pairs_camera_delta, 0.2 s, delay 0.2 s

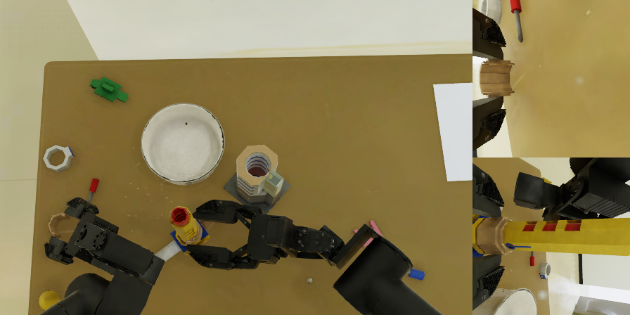R -78 137 1083, -96 -6 29, 14 -96 26, 47. L -339 132 1139, -64 -9 77, -41 88 -24, 48. Camera 1156, 0 -27 -96

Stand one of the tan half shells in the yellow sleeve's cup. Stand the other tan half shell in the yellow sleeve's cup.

R: position x=+0 y=+1 z=+5 rotation rx=+0.0 ry=+0.0 rz=-0.1 grip=-45 | L: grip=-44
